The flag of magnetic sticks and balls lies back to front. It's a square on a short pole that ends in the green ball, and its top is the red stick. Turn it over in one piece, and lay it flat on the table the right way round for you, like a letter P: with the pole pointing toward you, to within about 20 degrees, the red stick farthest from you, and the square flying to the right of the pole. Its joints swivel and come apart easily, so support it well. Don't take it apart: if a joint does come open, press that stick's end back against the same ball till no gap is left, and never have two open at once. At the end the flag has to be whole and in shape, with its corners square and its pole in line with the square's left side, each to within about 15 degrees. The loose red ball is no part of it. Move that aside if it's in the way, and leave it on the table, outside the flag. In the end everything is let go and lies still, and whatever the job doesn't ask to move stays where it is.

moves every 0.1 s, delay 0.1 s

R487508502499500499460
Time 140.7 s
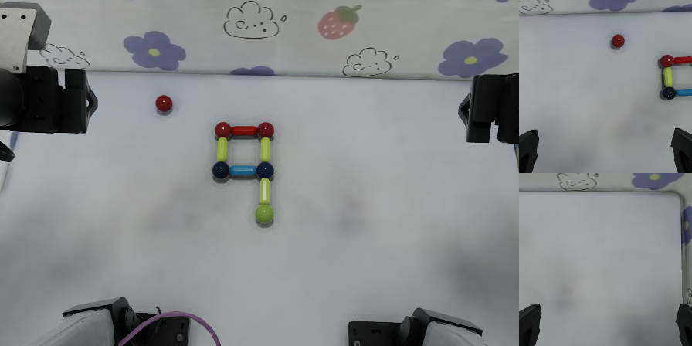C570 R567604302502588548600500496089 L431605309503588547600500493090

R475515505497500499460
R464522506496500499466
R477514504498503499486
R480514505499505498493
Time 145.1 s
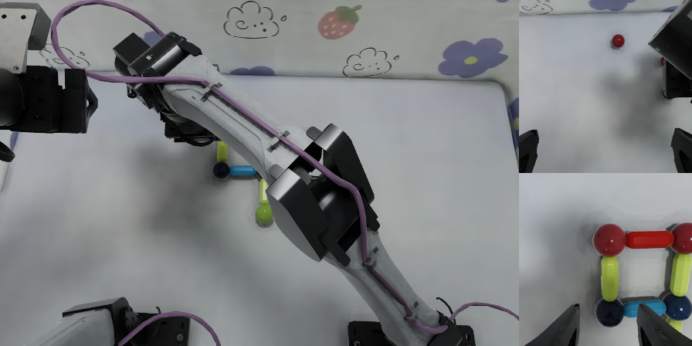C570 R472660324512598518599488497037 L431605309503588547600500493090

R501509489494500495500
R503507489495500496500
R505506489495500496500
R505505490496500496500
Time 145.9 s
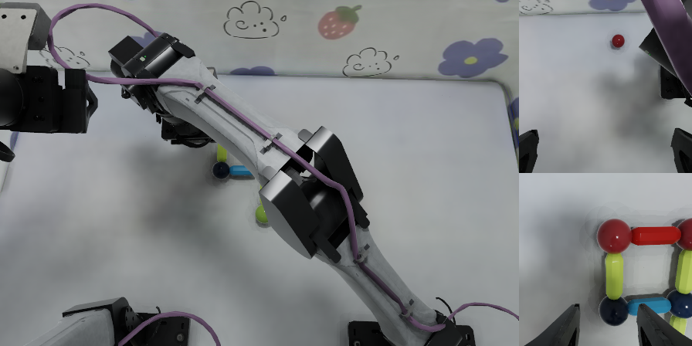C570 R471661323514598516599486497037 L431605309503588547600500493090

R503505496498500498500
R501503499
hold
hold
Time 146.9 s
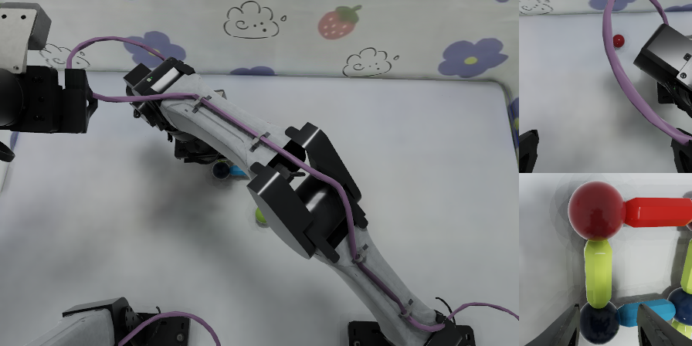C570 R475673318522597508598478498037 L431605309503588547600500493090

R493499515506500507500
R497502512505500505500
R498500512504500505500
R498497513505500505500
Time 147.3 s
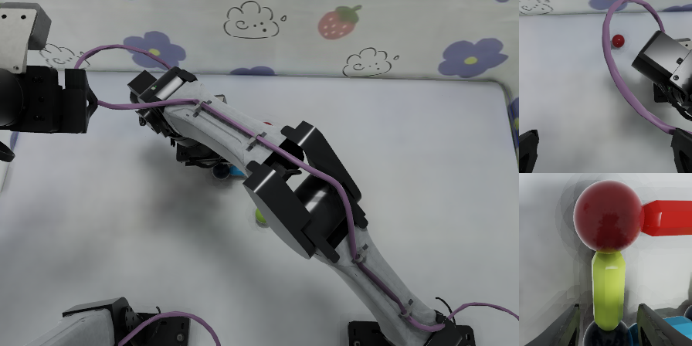C570 R474678319520597509598480498037 L431605309503588547600500493090

R498496513505500505500
R499497512504500504500
R498495513504500504500
R498495513504500504500
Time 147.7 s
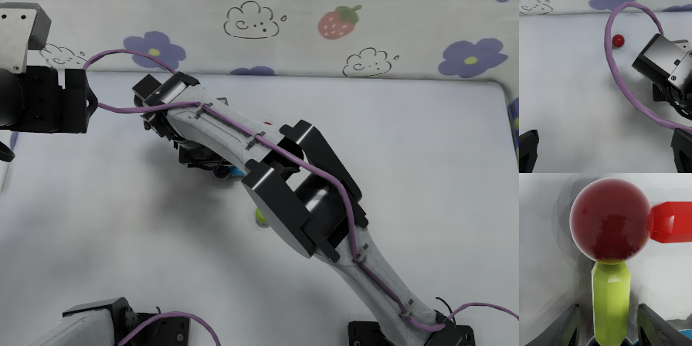C570 R475680319520598510598481498037 L431605309503588547600500493090

R498495513504500504500
R498495513504500504500
R499495513504500504500
R499495512504500504500
R499495512504500504500
R499495512504500504500
R499495512503500503500
R499495512503500503500
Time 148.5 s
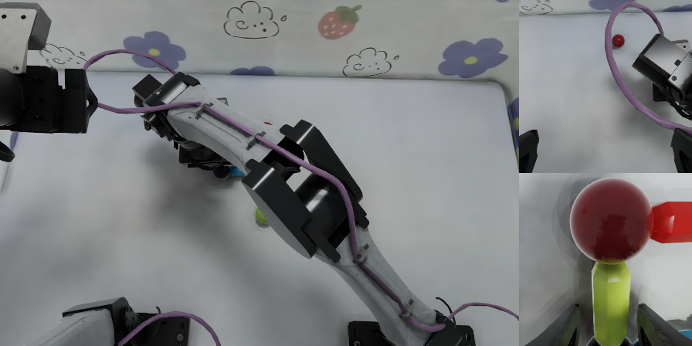C570 R475680319519598510598481498037 L431605309503588547600500493090

R500492515504500504500
R500489518504500504500
R500491517504500503500
R500493513503500502500
R497493510503499502500
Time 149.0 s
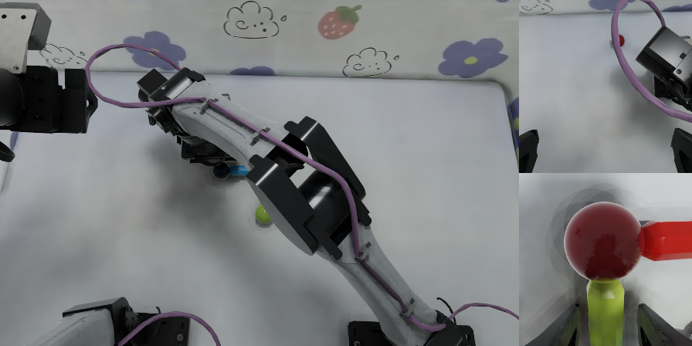C570 R476680321518598511598482497037 L431605309503588547600500493090

R496493508503499502500
R496493507503499502500
R497493507503499502500
R497493506502499501500
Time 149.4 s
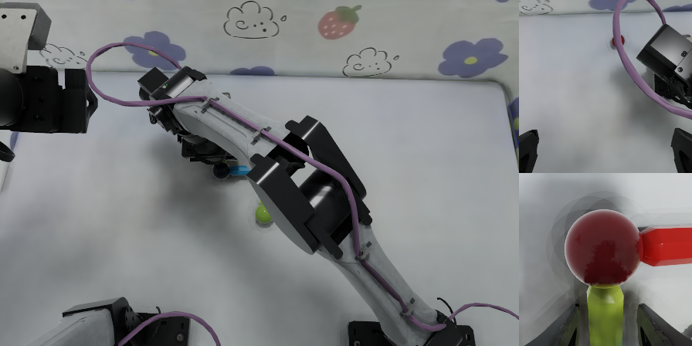C570 R475680322517598511598483496037 L431605309503588547600500493090

R498493506
R498493505
R500495504
R502498501
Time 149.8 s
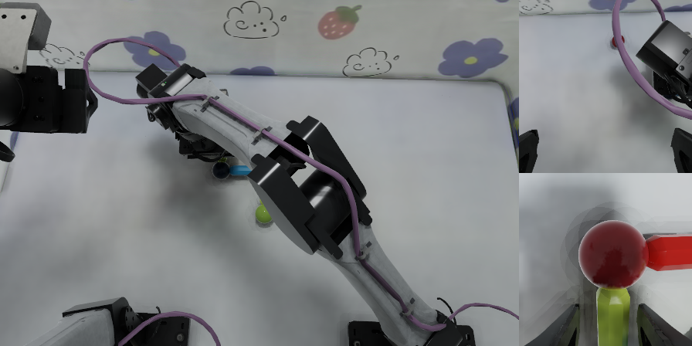C570 R474679323515598513599485497037 L431605309503588547600500493090

R503499501
R503500500
hold
hold
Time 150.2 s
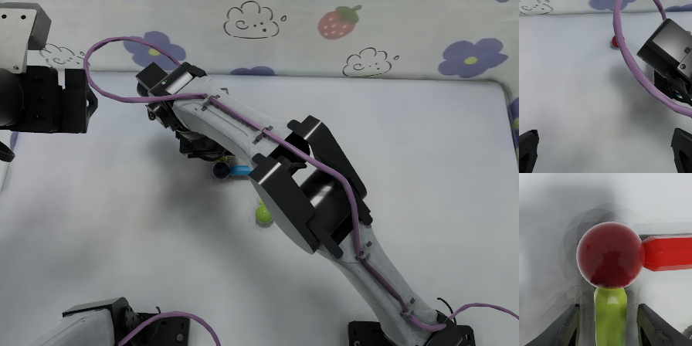C570 R475679323516598513599484497037 L431605309503588547600500493090

hold
hold
R500500500501500500472
R500500500501500500472
R499500500500500500485
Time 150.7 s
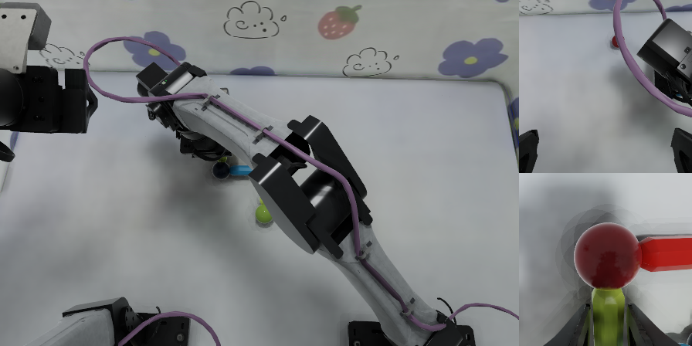C570 R475679323516598513599484497021 L431605309503588547600500493090

R499500500500500500491
R499500500500500501491
R500500500500500501491
R500489497499499499490
R501478494498499498490
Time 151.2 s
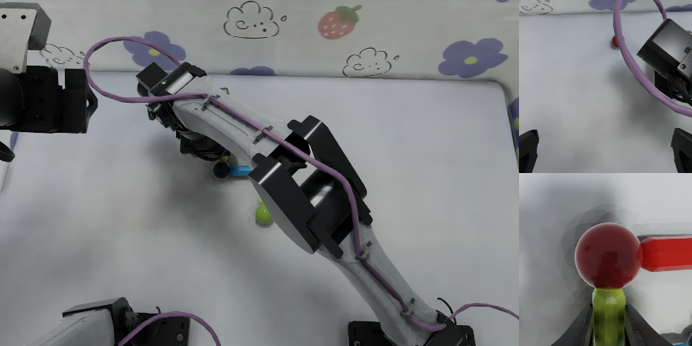C570 R475679323516598513599484497018 L431605309503588547600500493090

R501464494498498498490
R501456493498496498490
R502453498500495500490
R502451501502494502490
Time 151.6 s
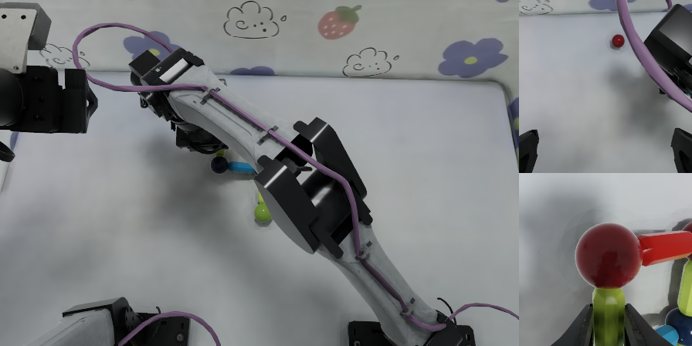C570 R475670324517598513599483498018 L431605309503588547600500493090

R506454503503494506490
R510454505504494509490
R514455505503495516490
R514461506502496521490
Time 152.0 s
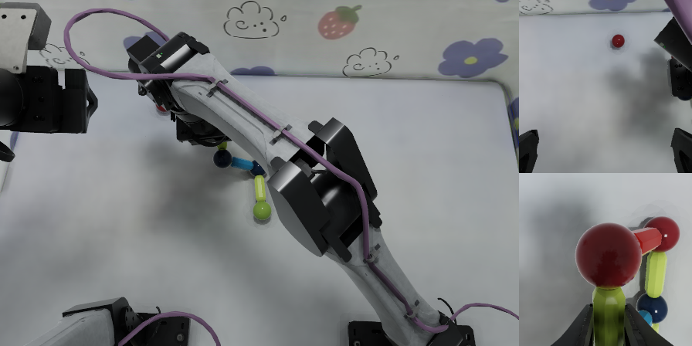C570 R477662324515598514599485504018 L431605309503588547600500493090

R508470504502496527490
R500476503502496530490
R494479502502495533490
R490478504503494535490
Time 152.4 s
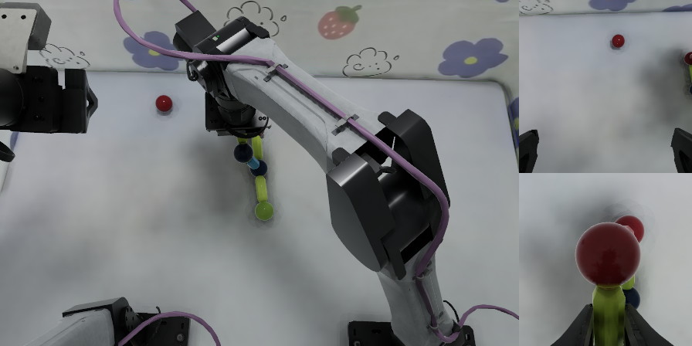C570 R487657323498599511600502503018 L431605309503588547600500493090

R491478505503494536490
R491478505503494536490
R493480504503495533490
R493482503503496529490
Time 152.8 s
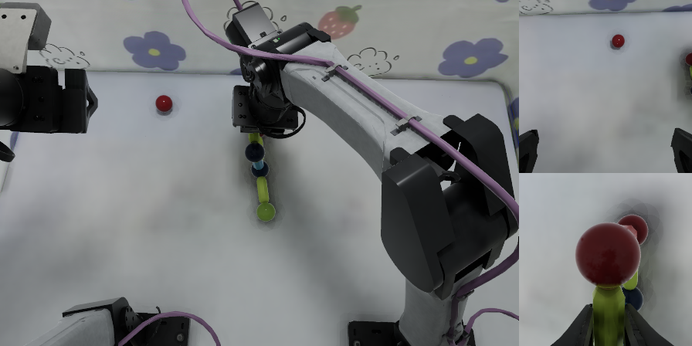C570 R491656323476597510597524503018 L431605309503588547600500493090

R494484502503496525490
R490484501504496519490
R491485500504496516490
R492486500503497515490
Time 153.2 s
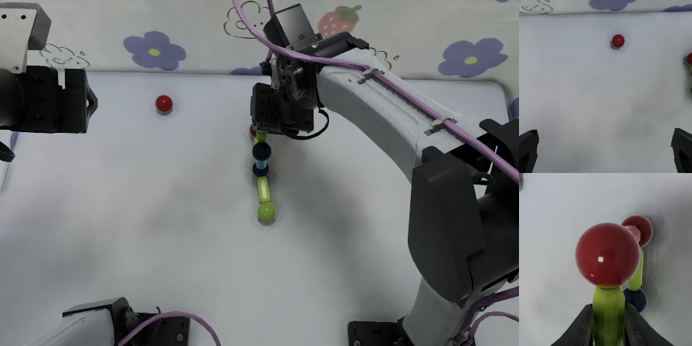C570 R494656324458590509591542502018 L431605309503588547600500493090

R494487500503497515490
R497488500502498514490
R498489499502498513490
R499490499502498513490
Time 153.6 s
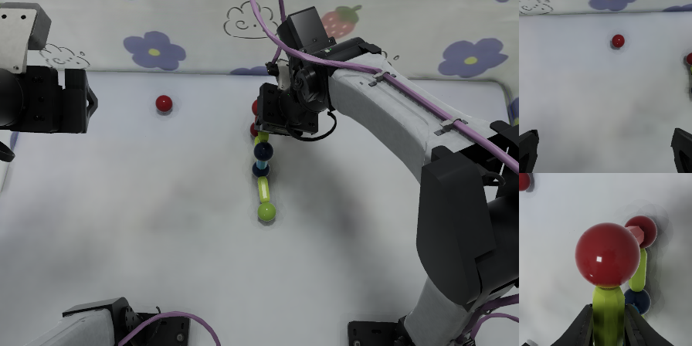C570 R495656324451586509587549502018 L431605309503588547600500493090

R497490498502498511490
R495490498502498509490
R493490498503497507490
R492490498502497506490
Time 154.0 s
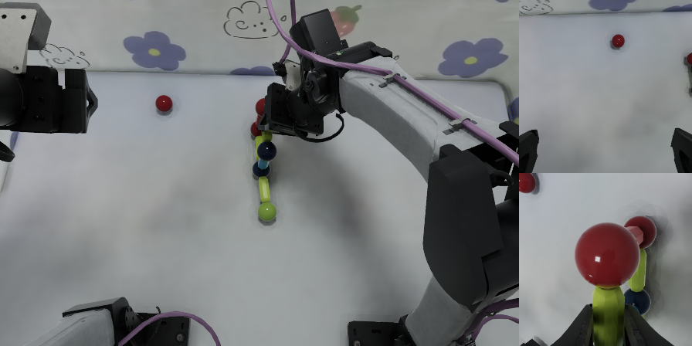C570 R496656324446584509584554501018 L431605309503588547600500493090

R493490498502497506490
R493489498502497506490
R493490498502498506490
R494490499502498505490
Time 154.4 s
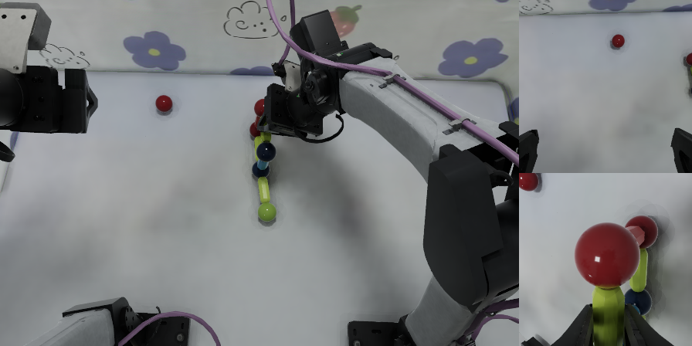C570 R496656323445583509583555502018 L431605309503588547600500493090

R495490501503499504490
R496491503503499503490
R498494503
R499497502
